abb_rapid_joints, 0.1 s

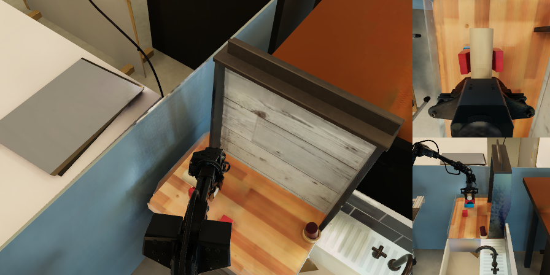R joints 29 30 5 2 53 -66, 327 181 87, 0 1 -100, 100 5 1, 29. Camera 35 -24 843, 44 34 -83, 60 -80 0
MoveAbsJ [29.3,30.1,4.5,2.4,53.2,-65.7], vmax, fine, tool0;
g_MoveTo 28.8;

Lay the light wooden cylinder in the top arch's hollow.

MoveAbsJ [29.3,30.6,4.5,2.2,53.3,-65.6], vmax, fine, tool0;
g_MoveTo 48.0;
